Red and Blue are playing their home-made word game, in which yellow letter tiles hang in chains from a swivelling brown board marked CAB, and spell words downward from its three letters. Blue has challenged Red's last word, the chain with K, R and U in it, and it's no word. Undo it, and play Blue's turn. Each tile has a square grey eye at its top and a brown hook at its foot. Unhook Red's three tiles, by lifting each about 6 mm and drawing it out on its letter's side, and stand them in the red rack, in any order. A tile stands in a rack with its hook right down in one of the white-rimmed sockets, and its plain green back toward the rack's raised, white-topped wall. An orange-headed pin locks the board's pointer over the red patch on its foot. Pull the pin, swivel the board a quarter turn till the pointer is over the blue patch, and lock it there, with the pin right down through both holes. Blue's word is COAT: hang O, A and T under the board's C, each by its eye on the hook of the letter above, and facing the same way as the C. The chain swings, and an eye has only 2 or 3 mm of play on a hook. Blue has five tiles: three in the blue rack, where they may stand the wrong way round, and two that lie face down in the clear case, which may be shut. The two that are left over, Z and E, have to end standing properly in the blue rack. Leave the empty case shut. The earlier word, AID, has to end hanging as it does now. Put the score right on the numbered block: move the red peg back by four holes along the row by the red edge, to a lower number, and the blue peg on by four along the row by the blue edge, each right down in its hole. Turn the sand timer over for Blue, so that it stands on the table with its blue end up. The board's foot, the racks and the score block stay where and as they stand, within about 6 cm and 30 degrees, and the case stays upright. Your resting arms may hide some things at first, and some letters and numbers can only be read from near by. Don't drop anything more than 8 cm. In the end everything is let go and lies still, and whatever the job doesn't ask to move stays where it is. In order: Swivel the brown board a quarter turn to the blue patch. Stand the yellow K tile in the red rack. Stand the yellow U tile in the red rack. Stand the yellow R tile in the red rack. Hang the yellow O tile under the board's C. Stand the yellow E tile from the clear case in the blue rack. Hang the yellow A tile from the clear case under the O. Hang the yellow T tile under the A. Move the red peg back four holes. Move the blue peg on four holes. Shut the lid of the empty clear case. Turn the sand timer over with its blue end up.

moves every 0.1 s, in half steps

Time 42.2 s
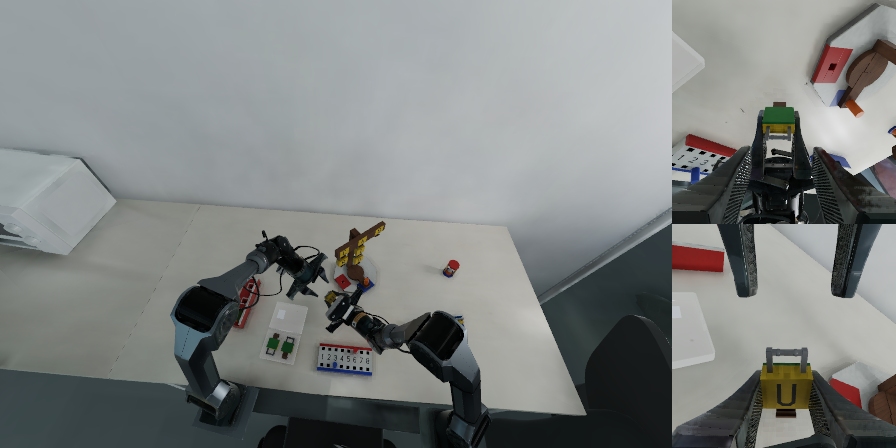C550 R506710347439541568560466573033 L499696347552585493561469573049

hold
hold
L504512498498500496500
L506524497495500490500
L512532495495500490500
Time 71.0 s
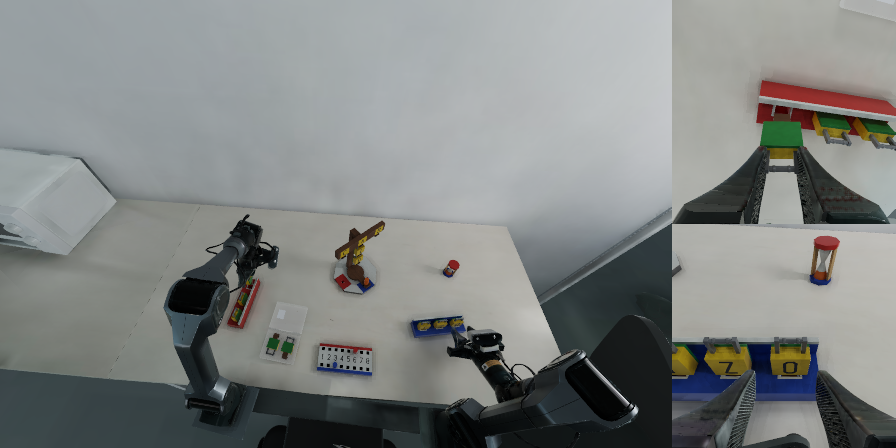C550 R612713323489552584599500513047 L435702360477597495498495400026

L494520499487540509490
L496514500493524507490
L498510502496514504490
L498508502498508502490
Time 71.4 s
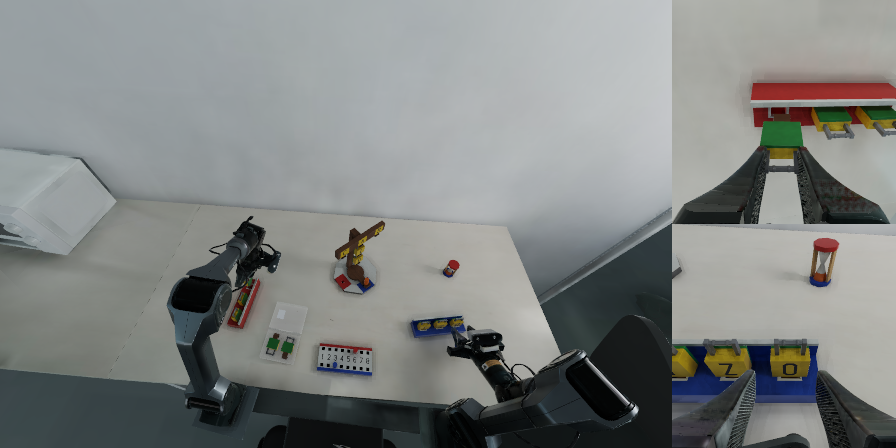C550 R612713323489552585599501512047 L434703359474596494487490401026

L498508502
L498508502
L498508502
L498506502
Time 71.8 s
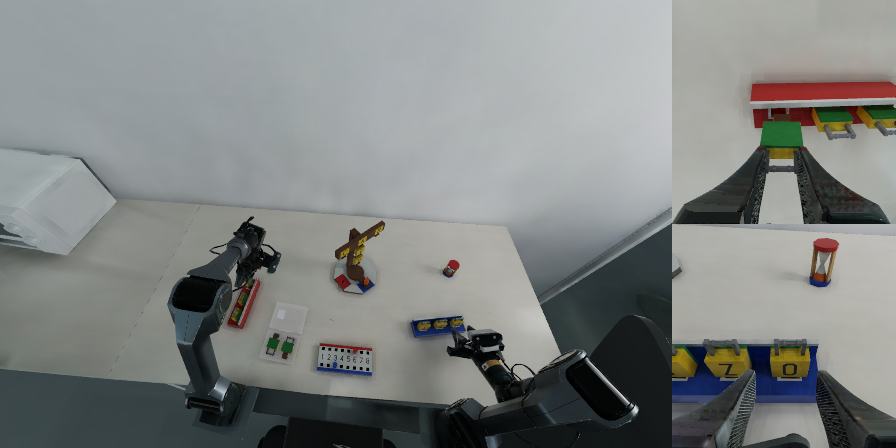C550 R612713323489552585599501512047 L434704360474596494485490402026

L498504502
hold
hold
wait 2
L496510500
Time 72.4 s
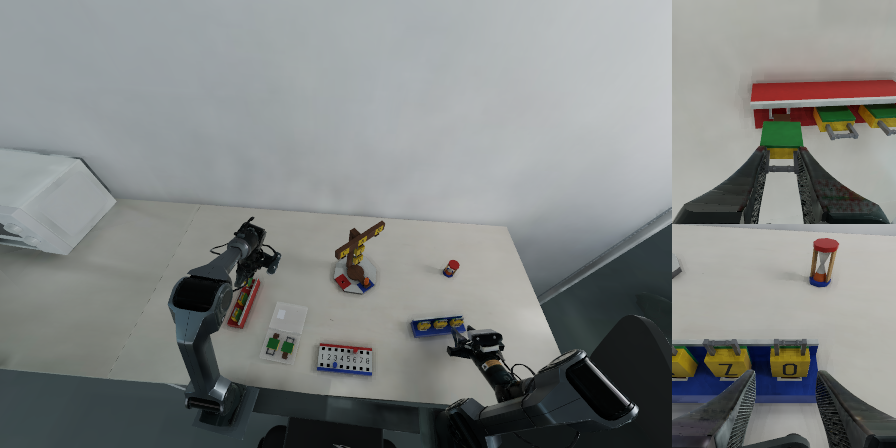C550 R612713323489552585599501512047 L434704360474596494485490402026

L492522499
L492524501
L494522501
L496512504
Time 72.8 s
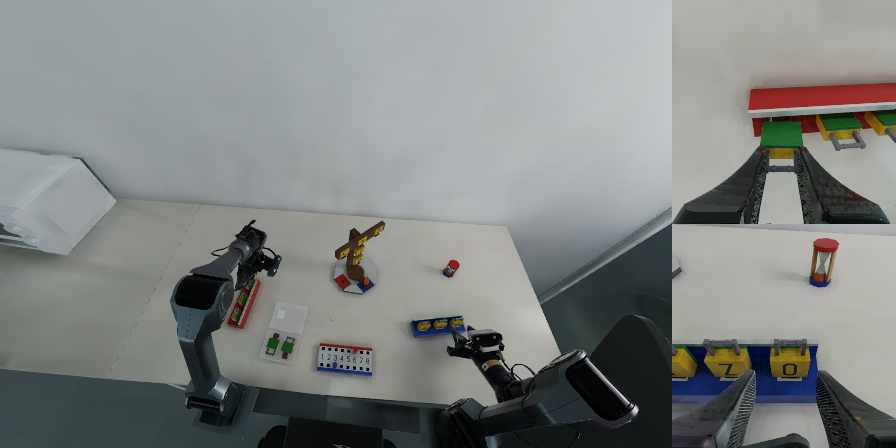C550 R612713323489552585599501512047 L434708360473596494483489402026

L497506506
L496508502510496497490
L496510496518496496490
L495506494516496497490
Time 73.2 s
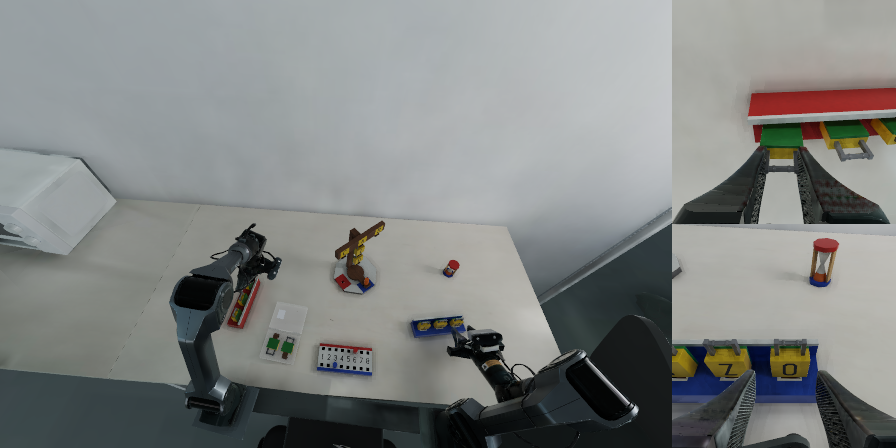C550 R612713323489552585599501512047 L434710359474597498482493402026

L496498498510496497490
L496492502506494497490
L496490502504494500490
L496490502504494500490
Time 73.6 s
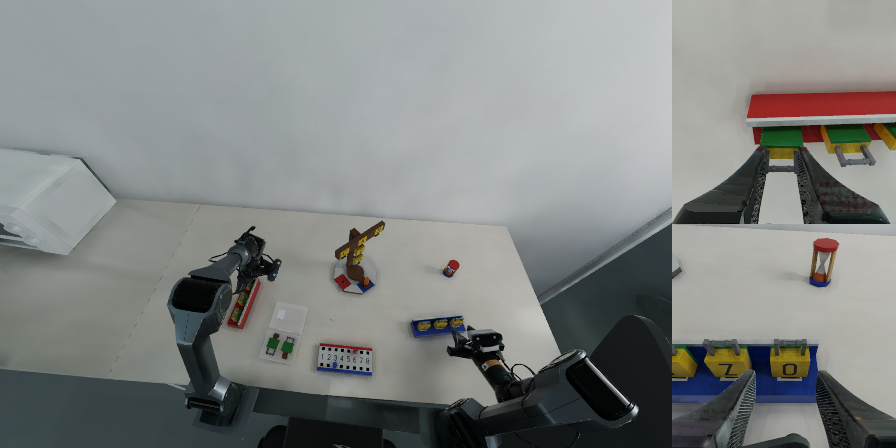C550 R612713323489552585599501512047 L434711359475597500483495402026

L496490502504496500490
L496492502
L496496500
hold
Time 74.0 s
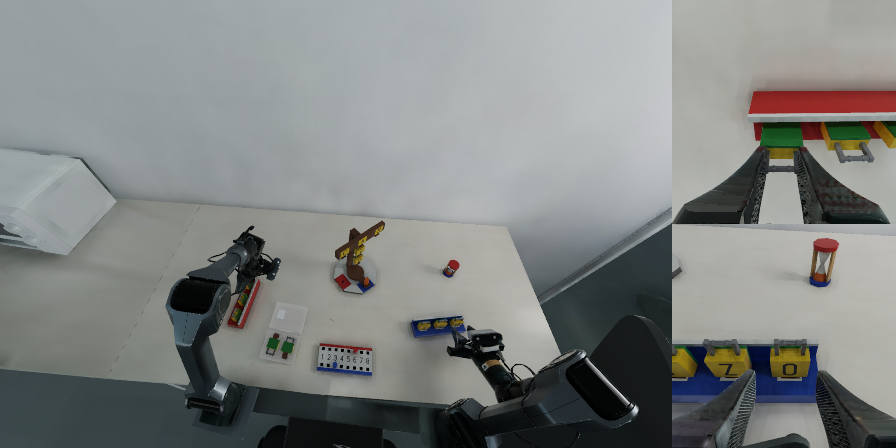C550 R612713323489552585599501512047 L434710359475597501484497401026

hold
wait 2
R503506508504500498500
R506512518508500497500
R506510518506500497500
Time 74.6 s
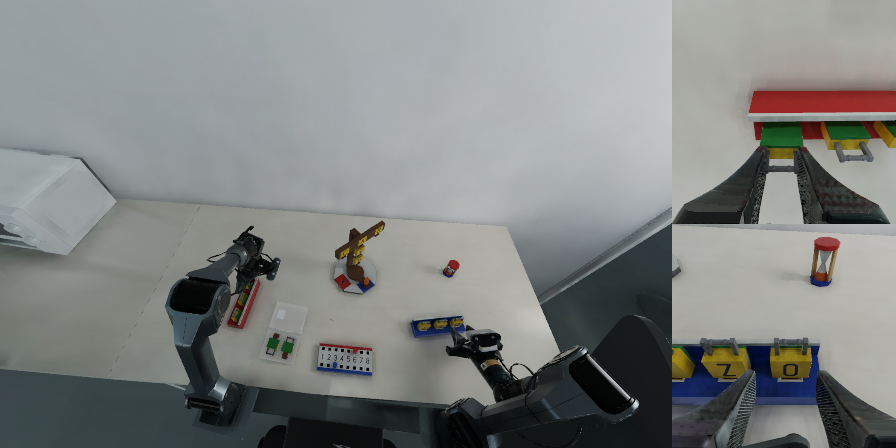C550 R611714324489550586599501512047 L433710359475597501484497401026

R505506516
R505502514
R505502514
R505502512
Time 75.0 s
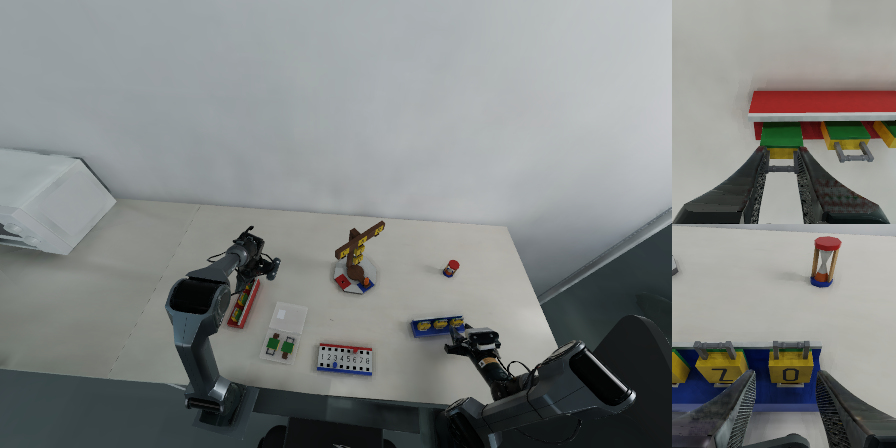C550 R611715326489550586599501512047 L433710359475597501484497401026

R505502512
R505502514
R503502514
R505502514
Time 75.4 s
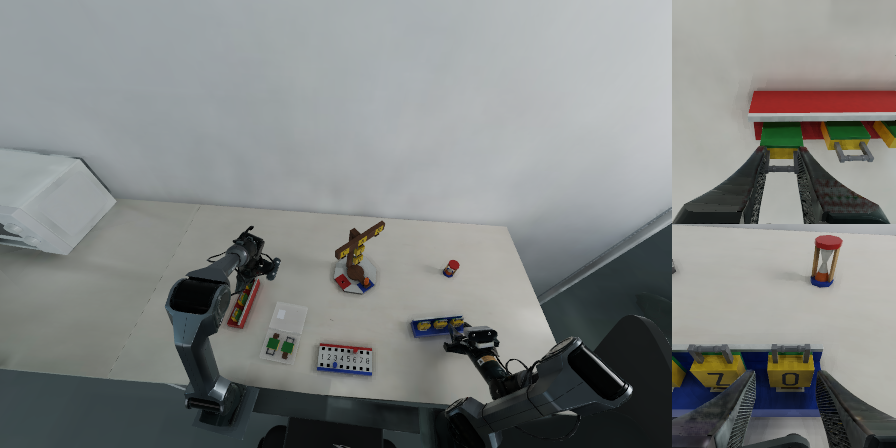C550 R611716327489550586599501512047 L433710359475597501484497401026

R505502514
R505502516
R503504516
R503504516
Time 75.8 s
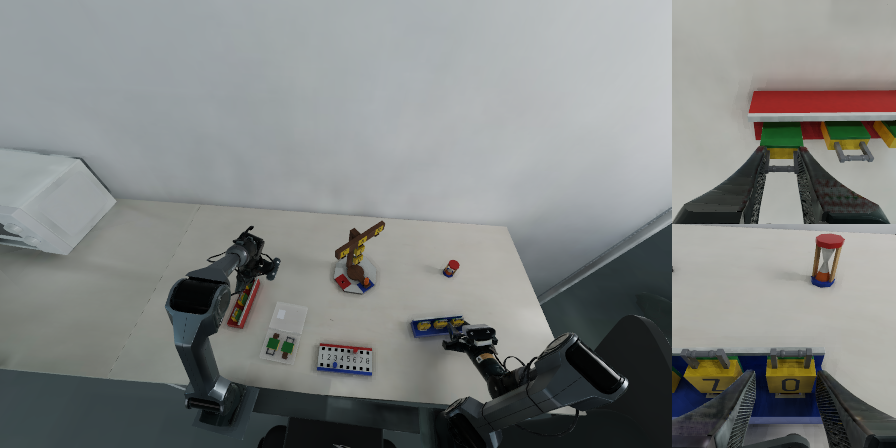C550 R611717329489550586599501512047 L433710359475597501484497401026

R504504518
R505500514
R505498510
R505498506
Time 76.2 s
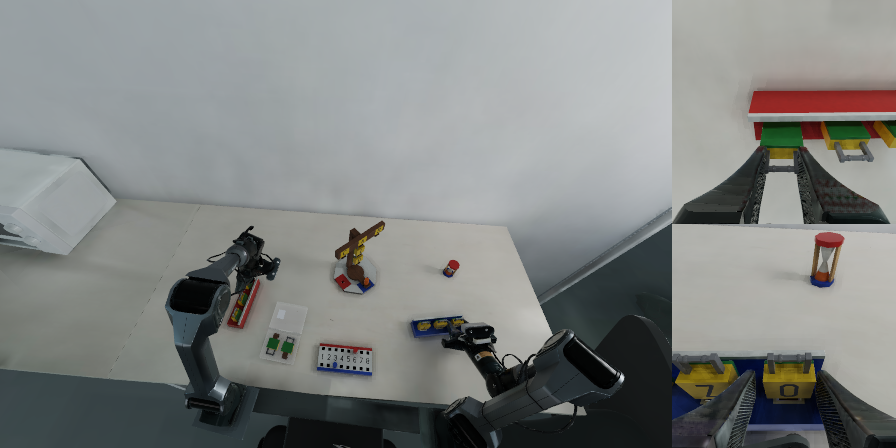C550 R611718330490550586599500512047 L433710359475597501484497401026

R505498506
R505498506
R505498506
R502498504
hold
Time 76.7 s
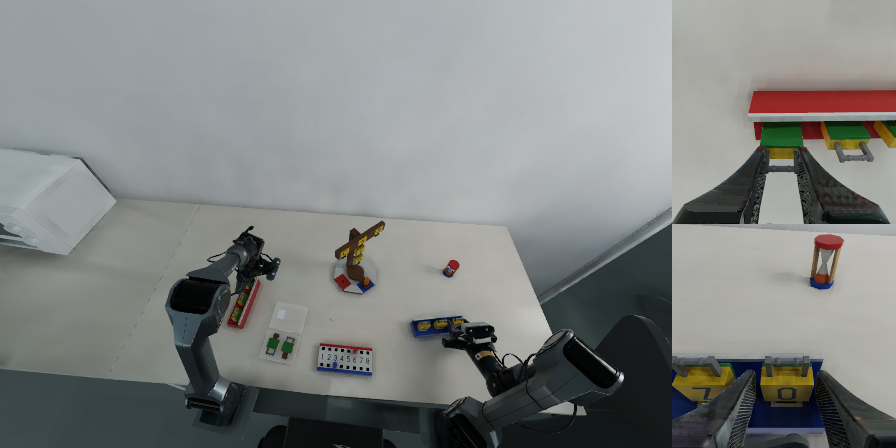C550 R611717331490550586599500512047 L433710359475597501484497401026

hold
hold
R500500500500500500478
R500500500500500500478
R500500500500500500488
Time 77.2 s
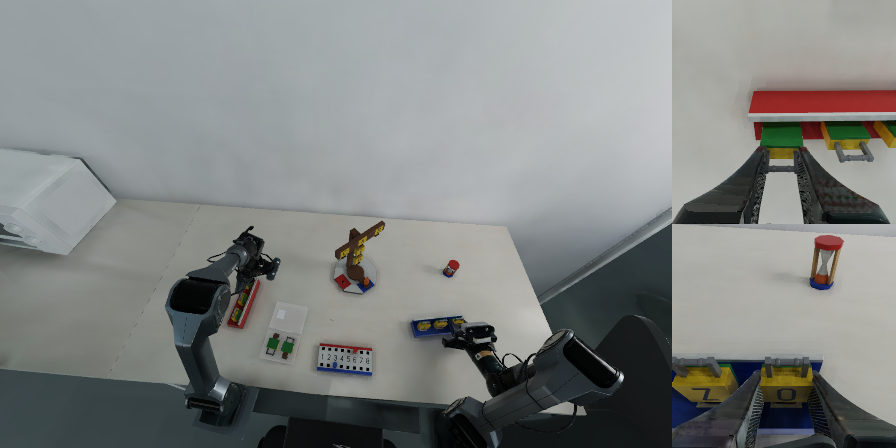C550 R612717331490550586599500512033 L433710359475597501484497401026

R500500500500500500492
R500500500500500500492
R500500500500500500492
L500504500502500498490
L500510498504498498490
L500516498
L502516498506498497490
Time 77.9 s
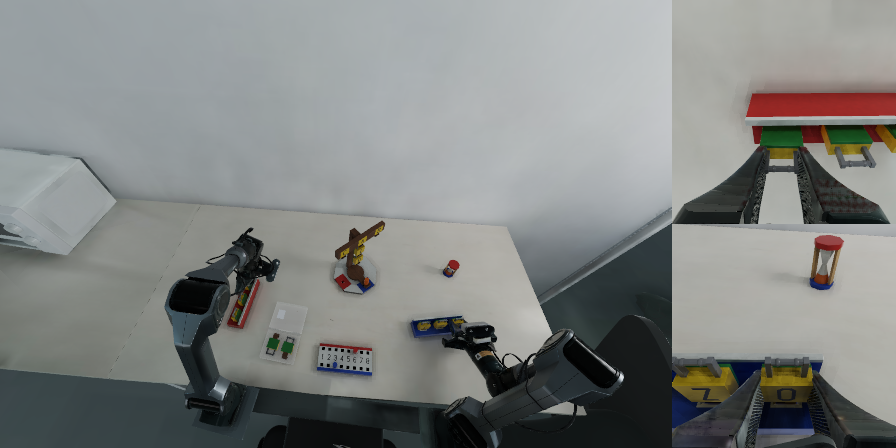C550 R612717331490550586599500512033 L433711359476597502484498401026

R500490500 L502510498
R500480500 L502506498
R500474500 L502504498502498500525
R498472498 L502502500500498500525
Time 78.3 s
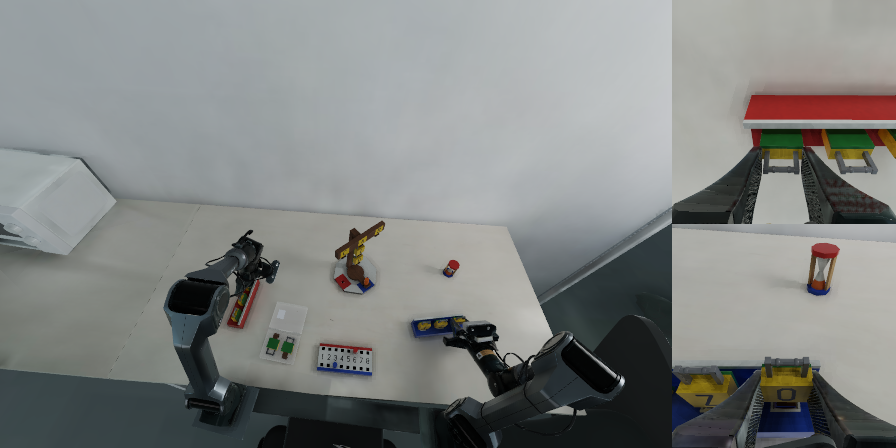C550 R612715331491549587599499512033 L433712359476597504484500401040

R496460498 L502486500500498500516
R494450499 L502470500
R465438515497486492490 L506448501
R437434530496472480490 L510432499
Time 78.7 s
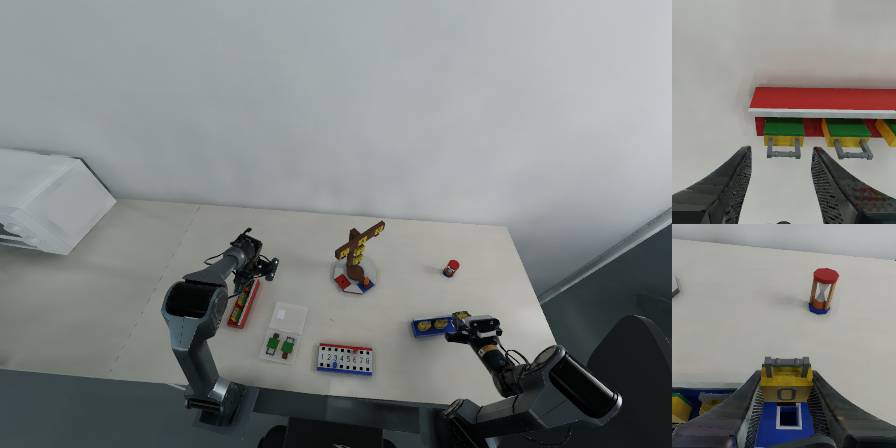C550 R609705333488549587599496516033 L433707359475597505485501401049

R398442546497460470490 L521422488500490496500
R376456552501456464490 L530420477497480494500
R364466551503458466490 L550454453499454492491
R364470549507464469490 L564492436499432490491
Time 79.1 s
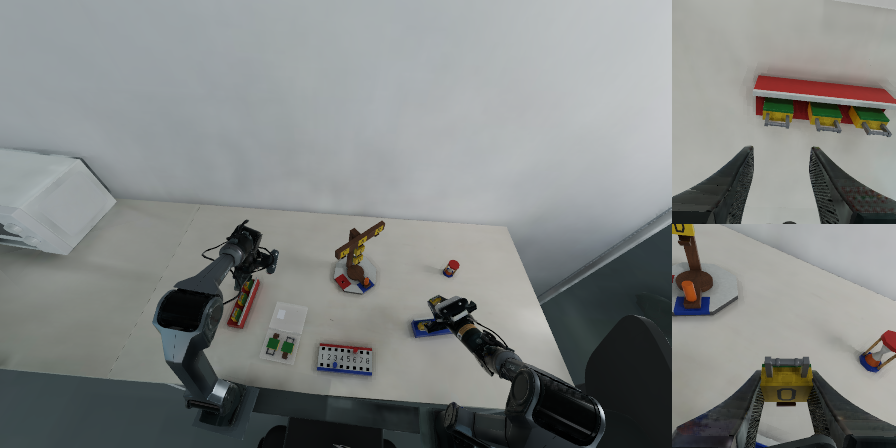C550 R586698342473551582588478542033 L436697356475597503499503400043

R364468545508472479490 L571524421501416490495
R363466541507478487490 L572542413499410492500
R361462537502486500490 L576544413499408492500
R359462535495490511490 L582542414501408492500
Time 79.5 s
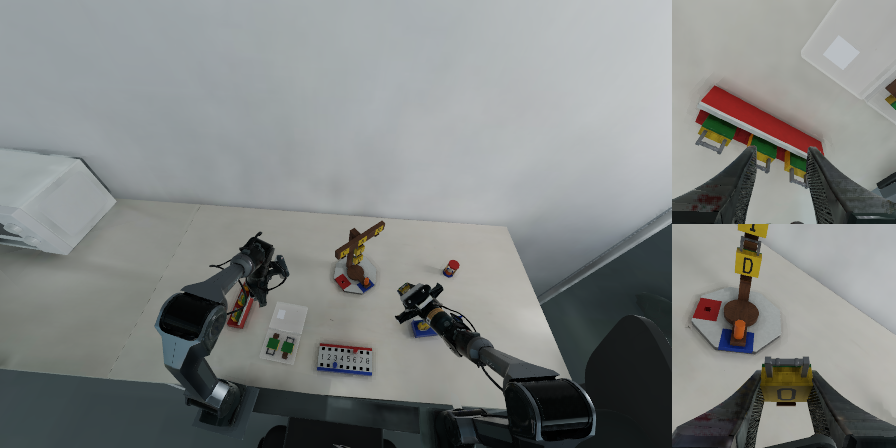C550 R562693349464550579579471555033 L447703342479597492546503411041

R358462529488492521490 L593536417503408492500
R356464523482492526490 L599532417503408492500
R359462521479492530490 L605528418503408490500
R362458523477494530490 L609526418501410490500
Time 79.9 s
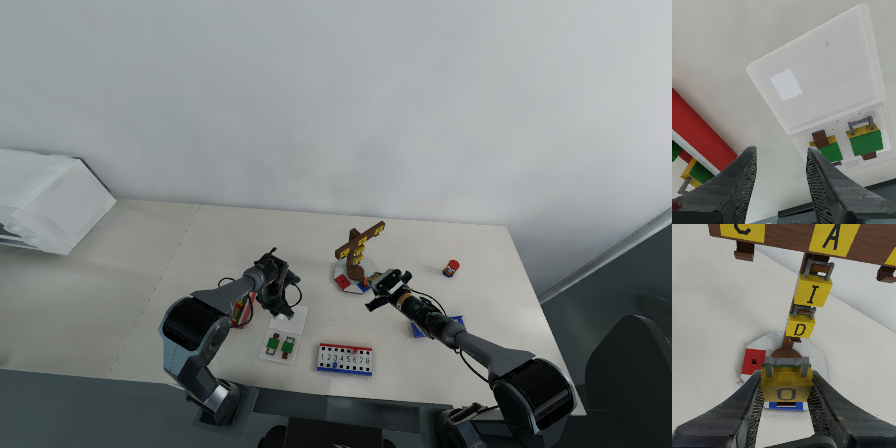C550 R537686354452549572578486561033 L461708329486598486583503444041

R384464529480498524490 L597528423499420492500
R403472533486498517490 L586532430499432492500
R437486532491498509490 L560534450499452494500
R460494528492500503490 L539534466500470496500
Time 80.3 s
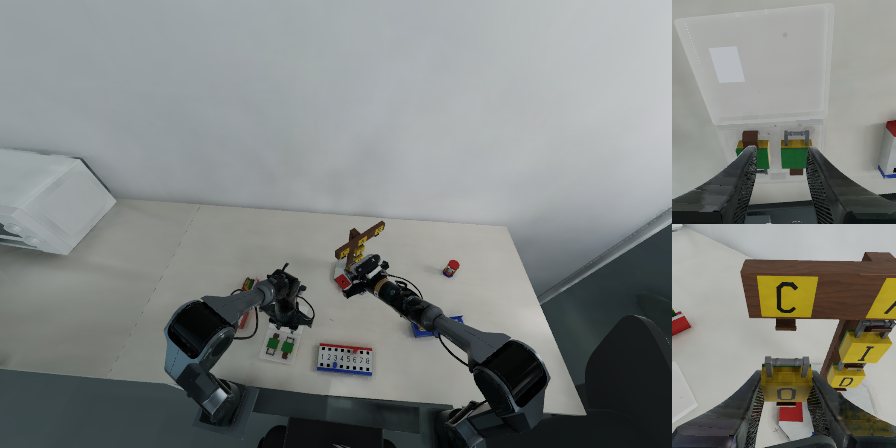C550 R521682359445549568577498563033 L473713319494598483597502476041

R482500518 L522522482500484496500
R495500509 L513514489498494498500
L509508491
L507506493
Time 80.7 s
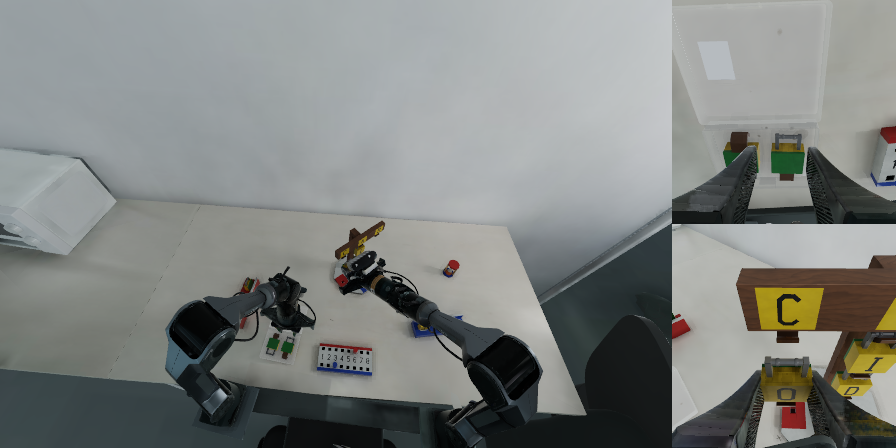C550 R519682361446550567578499563033 L474715318495599484598501479041

R504498502 L507506493
R504498502 L507506493
L506504495
L504502498
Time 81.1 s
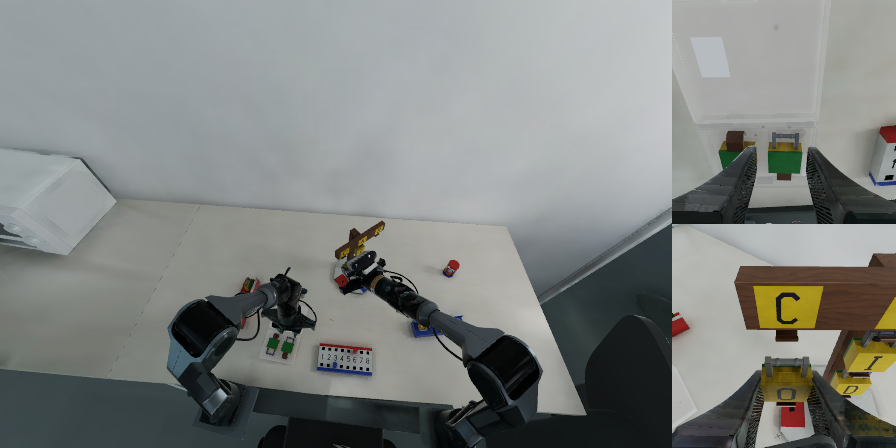C550 R520682361446551567578499563033 L475715317495598482598501480041

hold
hold
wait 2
R495496507502500502490
R487494515504500504490
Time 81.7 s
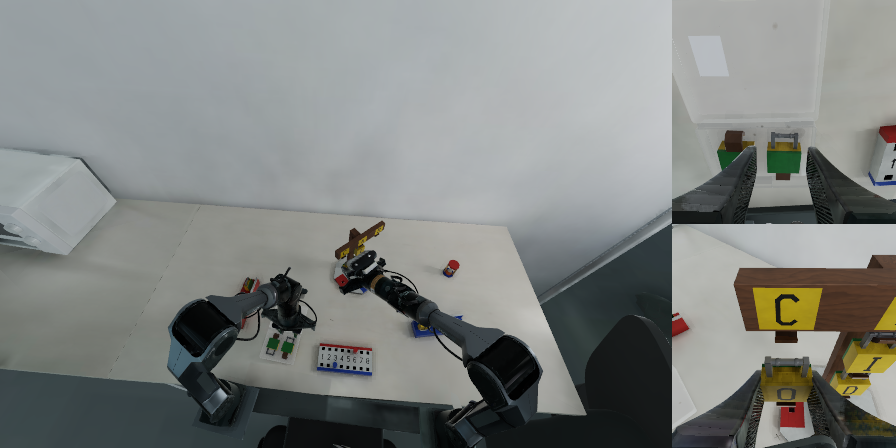C550 R519682361446551567578499563033 L475716317496598482598501480041

R486494517
R485500515
R489502509
R492502505
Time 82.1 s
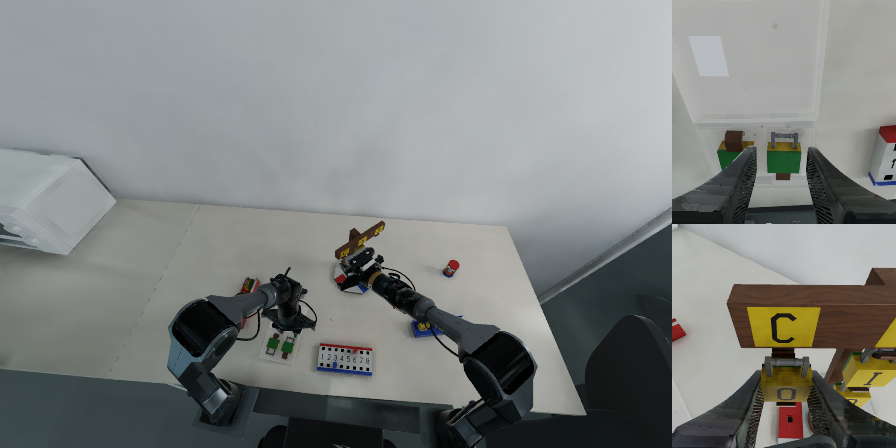C550 R518681363446550568578498563033 L475716317496598482598501480041

R494502501
R496502500
R496502500
R496502500
R496502500
hold
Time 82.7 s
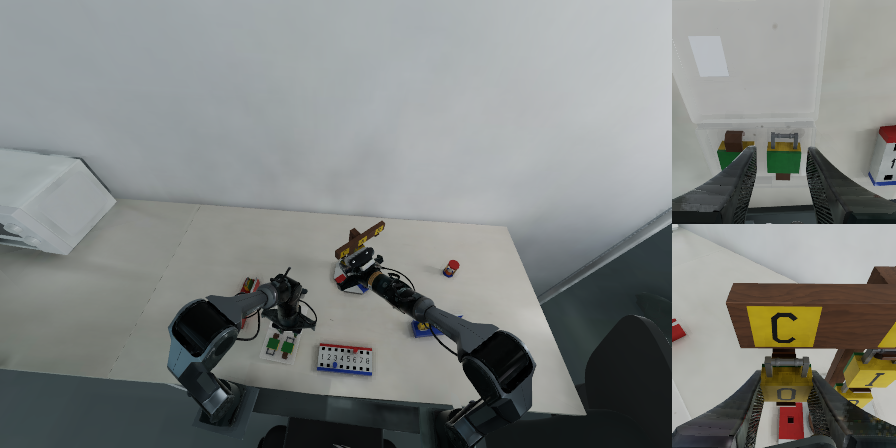C550 R518682363446549568578499563033 L475716317496598482598501480041

hold
hold
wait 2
R498500500
R496500500
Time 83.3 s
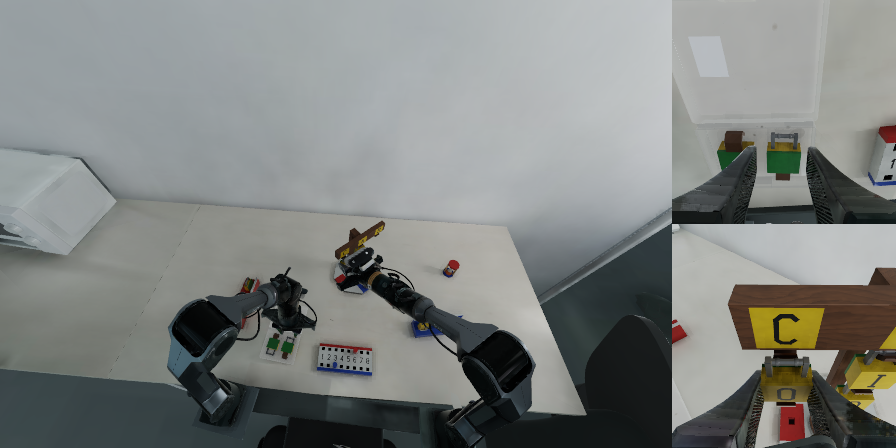C550 R517681363446549568578499563033 L475716317496598482598501480041

hold
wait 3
R502500502
R505502506
R501502506
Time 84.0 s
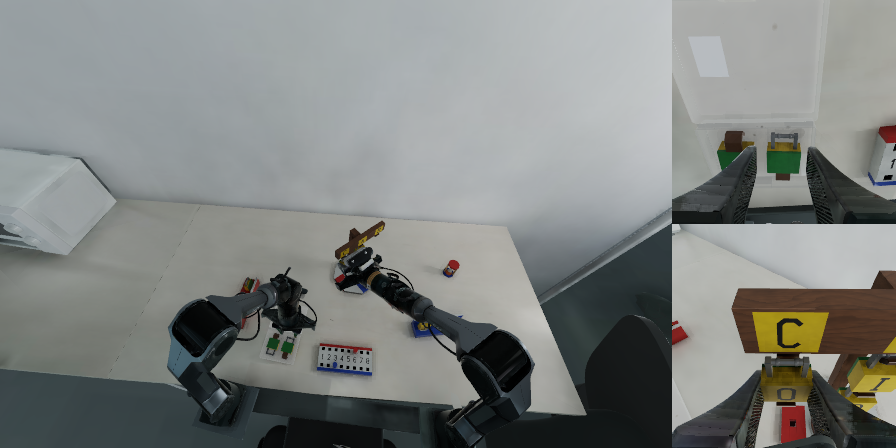C550 R517681364445549568578499563033 L475716317496598482598501480041

R497502506
R495500507
R495502507
R498500504
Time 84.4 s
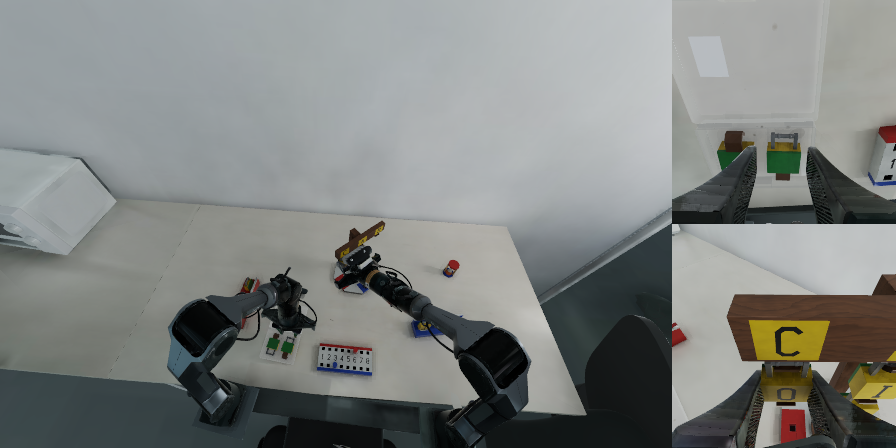C550 R516681365445548568578499563033 L475716317496598482598501480041

hold
hold
hold
L500512496
L499524492504502500500
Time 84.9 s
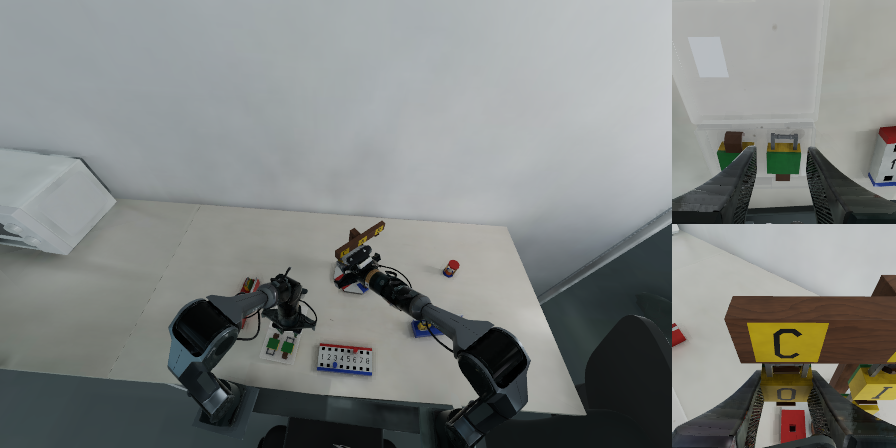C550 R516681365446549568578499563033 L475716317496598483598501480041

L499528490
L497526490
L497522492
L495520490
